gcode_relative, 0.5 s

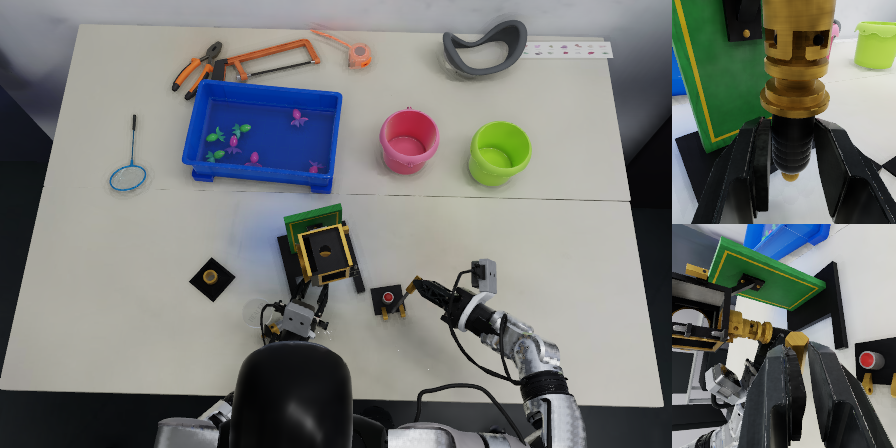R 264 -179 151, 58 74 -34, 17 -51 -84, 13. L 288 -4 72, 94 -34 -1, -34 -94 -1, 25. Camera 24 -32 1079, 35 0 -94, 2 -100 1

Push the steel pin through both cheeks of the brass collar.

T1 G91 G1 X8.1 Y22.8 Z-6.1 A16.7 B-7.3 C-10.0 S0.0
T2 G91 G1 X0.0 Y0.0 Z0.0 A0.0 B0.0 C0.0 S0.0
